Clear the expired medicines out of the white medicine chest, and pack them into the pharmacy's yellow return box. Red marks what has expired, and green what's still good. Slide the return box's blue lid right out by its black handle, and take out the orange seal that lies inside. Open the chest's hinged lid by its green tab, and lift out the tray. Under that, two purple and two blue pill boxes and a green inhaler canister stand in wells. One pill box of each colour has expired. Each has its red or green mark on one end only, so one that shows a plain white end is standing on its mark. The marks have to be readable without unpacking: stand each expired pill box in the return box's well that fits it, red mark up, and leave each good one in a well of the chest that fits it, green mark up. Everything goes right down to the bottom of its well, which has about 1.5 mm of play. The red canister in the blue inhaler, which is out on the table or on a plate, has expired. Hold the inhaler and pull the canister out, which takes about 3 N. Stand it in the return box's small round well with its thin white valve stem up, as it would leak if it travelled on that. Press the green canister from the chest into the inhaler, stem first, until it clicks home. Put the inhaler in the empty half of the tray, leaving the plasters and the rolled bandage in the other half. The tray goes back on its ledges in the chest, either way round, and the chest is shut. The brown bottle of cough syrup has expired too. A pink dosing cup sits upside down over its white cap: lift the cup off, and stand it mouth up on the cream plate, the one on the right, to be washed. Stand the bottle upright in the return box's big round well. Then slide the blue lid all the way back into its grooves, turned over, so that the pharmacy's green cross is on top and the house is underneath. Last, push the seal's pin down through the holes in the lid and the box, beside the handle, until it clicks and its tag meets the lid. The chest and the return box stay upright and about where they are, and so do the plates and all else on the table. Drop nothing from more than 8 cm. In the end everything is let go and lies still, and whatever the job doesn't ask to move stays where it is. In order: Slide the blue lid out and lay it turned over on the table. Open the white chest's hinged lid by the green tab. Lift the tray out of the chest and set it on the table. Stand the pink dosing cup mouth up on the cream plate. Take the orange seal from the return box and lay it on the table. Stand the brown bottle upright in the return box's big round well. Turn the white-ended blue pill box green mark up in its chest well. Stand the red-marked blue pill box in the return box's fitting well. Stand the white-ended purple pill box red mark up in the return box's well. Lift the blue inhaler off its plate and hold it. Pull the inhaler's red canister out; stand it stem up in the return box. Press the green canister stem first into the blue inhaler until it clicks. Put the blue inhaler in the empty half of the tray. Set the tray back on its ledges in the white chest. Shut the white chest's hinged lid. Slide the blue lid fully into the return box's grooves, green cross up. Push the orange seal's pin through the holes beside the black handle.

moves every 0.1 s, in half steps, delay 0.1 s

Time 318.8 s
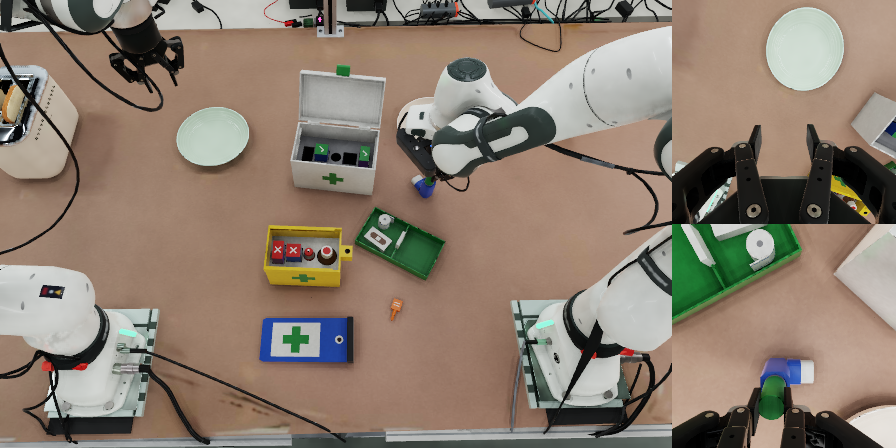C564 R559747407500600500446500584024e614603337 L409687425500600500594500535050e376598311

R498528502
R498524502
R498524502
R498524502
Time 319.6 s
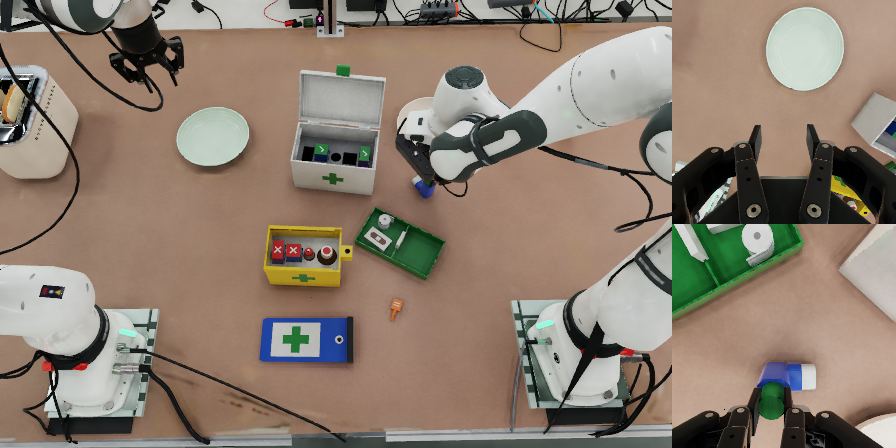C564 R559751407500600500446500584024e612604339 L409687425500600500594500535049e376598311

R498514502
R498514502
R498512502
R498512502
R498512502
R498512502
R498512502
R498512502
R498512502
R498512502
R500508500
R500502500
R500502500498500500540
R500502500498500500540
R500502500498500500540
R498500500498500500530
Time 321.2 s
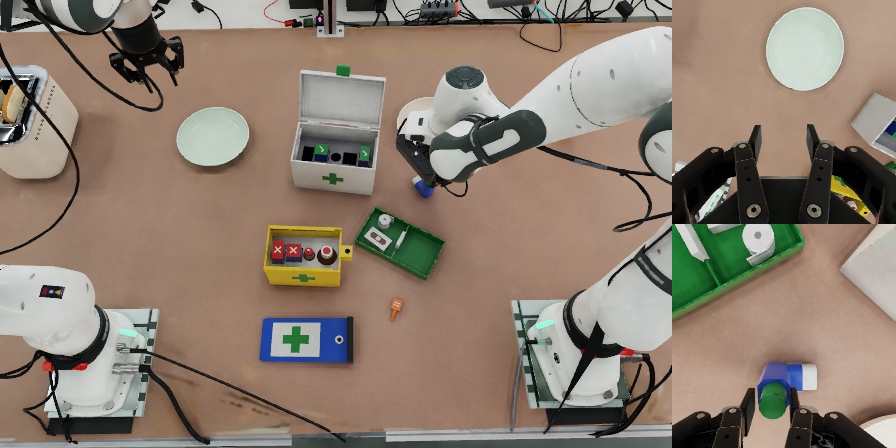C564 R559752406500600499446501584047e611605340 L409687425500600500594500535049e376598311

R496494502500500500517
R496490504500500500505
R496490504
R498492502
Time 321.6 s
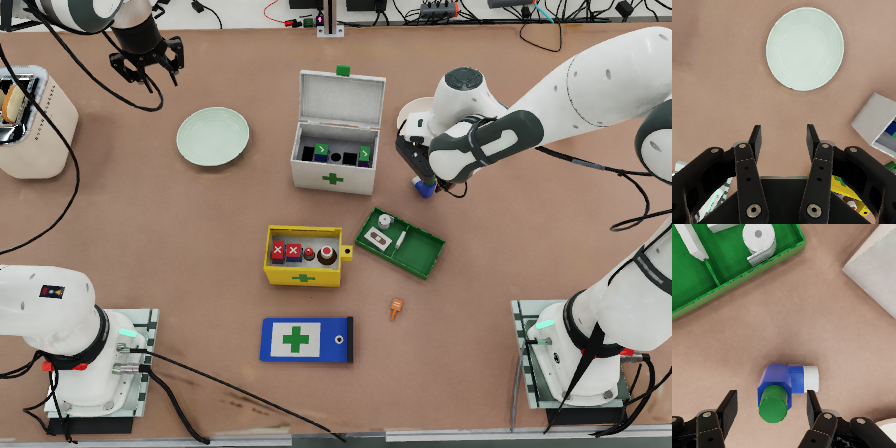C564 R559752407500600499446501584064e611605340 L409687425500600500594500535049e376598311

R502494498
R504496496
R504496496
R504496496
R502496496
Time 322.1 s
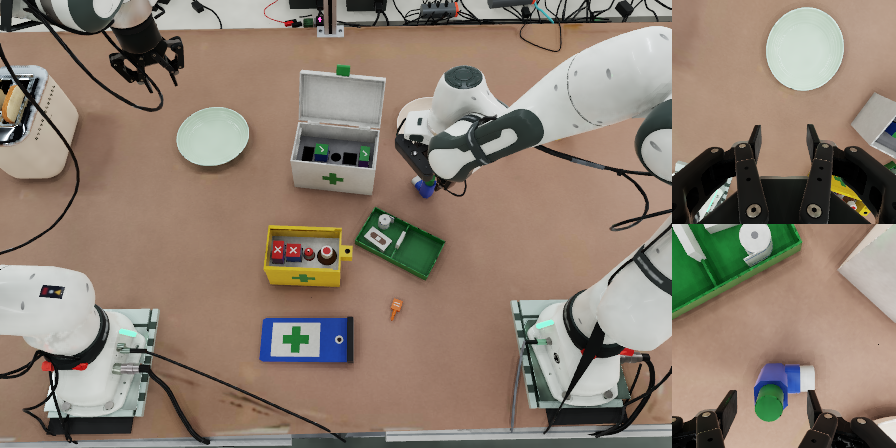C564 R559752407500600499446501584064e611605340 L409687425500600500594500535049e376598311

R502492496496500504500
R502490498494500510500
R502490498487498521500
R504490500481498531500
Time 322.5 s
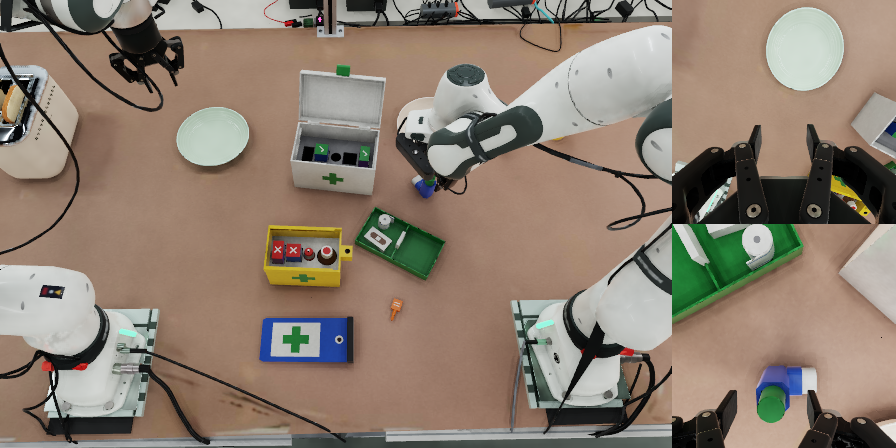C564 R558752406493600493446502584064e612605341 L409687425500600500594500535049e376598311

R506492500476496537500
R508494502476496539500
R506494504474498539500
R502496504474498539500
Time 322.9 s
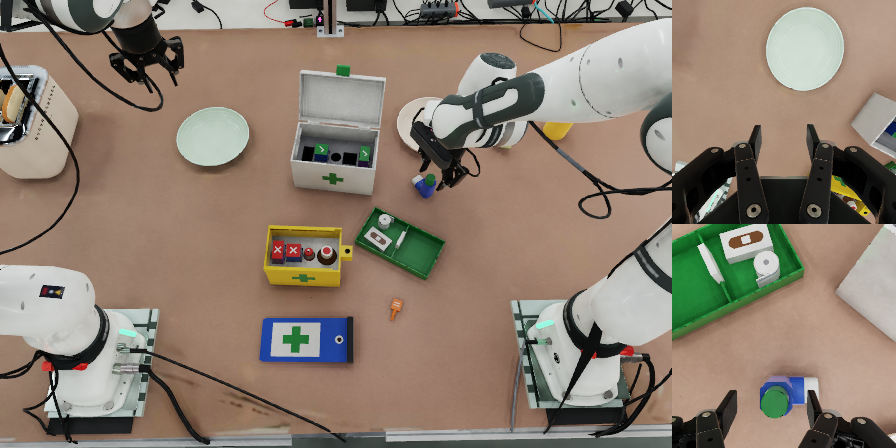C564 R559750406475595481445502583064e615605342 L409687425500600500594500535049e376598311

R500502506474498539500
R498510508474498539500
R500516510474498539500
R499520512472500539500
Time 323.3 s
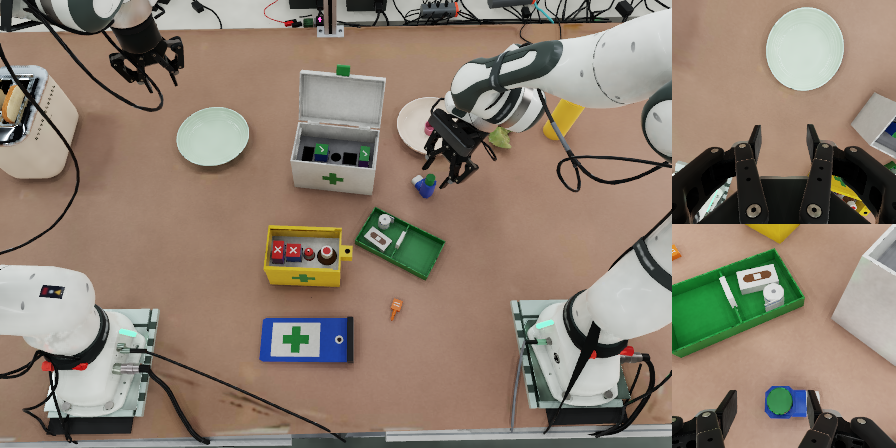C564 R559747405453582467443501582064e618607348 L409687425500600500594500535049e376598311

R499522512472500541500
R501522512472500541500
R503524512474500537500
R503524512475500533500
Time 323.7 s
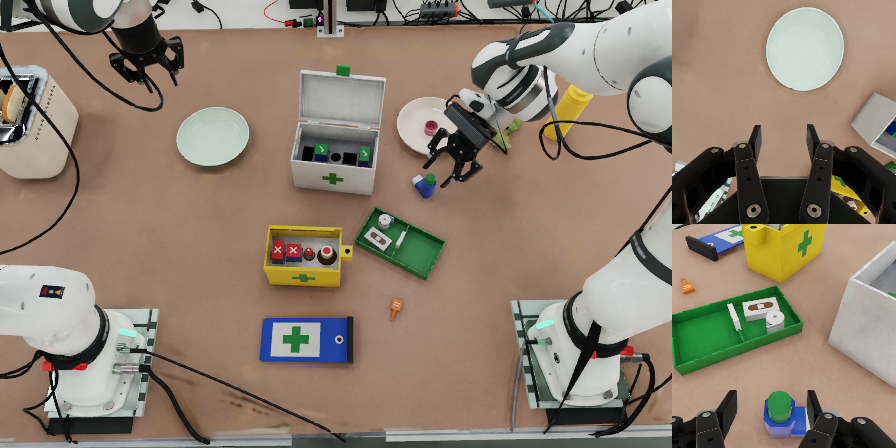C564 R559747405438566457443499582064e619611357 L409687425500600500594500535049e376598311

R501530512481500525500
R502536510485500519500
R500542506490500510500
R500542504494500504500
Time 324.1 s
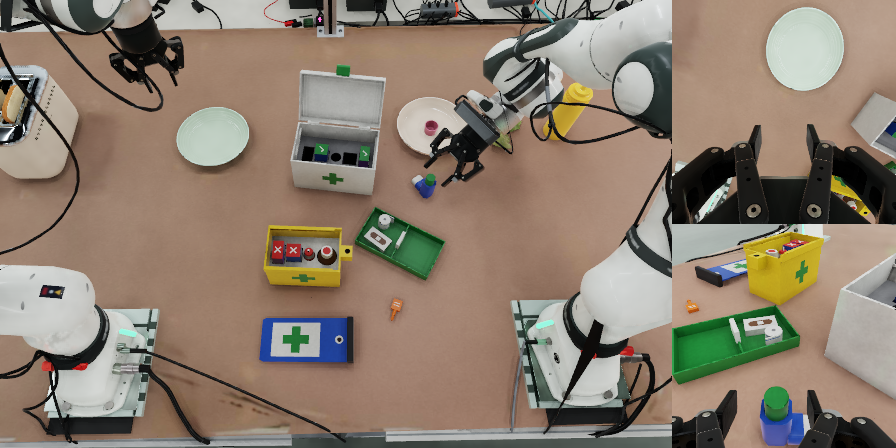C564 R559748406431554452442499582064e620617365 L409687425500600500594500535049e376598311

R500540502
R502538500e509522526
R504538500e511520525
R506536502
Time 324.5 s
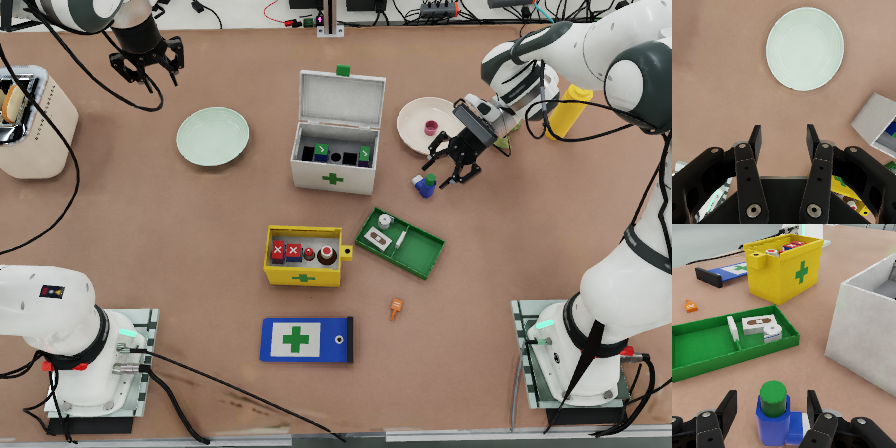C564 R558751406429551451442499582064e621619368 L409687425500600500594500535049e376598311

R512538503
R512536503500500494500
R512534501500500492500
R510532500500500492500
